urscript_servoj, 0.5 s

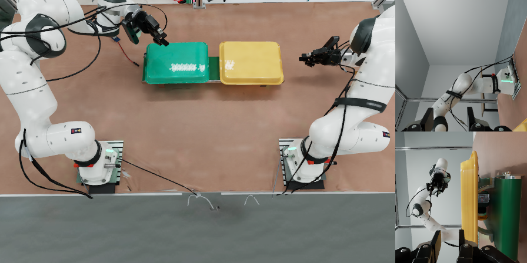R joints -9 44 -28 -112 72 61 -72, 467 -532 159, 3 100 2, 0 2 -100, 26. L joints 11 44 -31 -90 -58 73 -142, 444 151 334, -73 -68 9, -6 -7 -100, 44. Camera -178 14 1068, 27 0 -96, -1 -100 -1
servoj([-0.1492, 0.7747, -0.4891, -1.9472, 1.2501, 1.0620, -1.2650]) # right
rq_move(180) # right
servoj([0.1965, 0.7702, -0.5387, -1.5741, -1.0110, 1.2713, -2.4760]) # left
rq_move(129) # left

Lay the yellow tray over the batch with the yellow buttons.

servoj([-0.1414, 0.7580, -0.4998, -1.9651, 1.2488, 1.0634, -1.2624]) # right
rq_move(128) # left
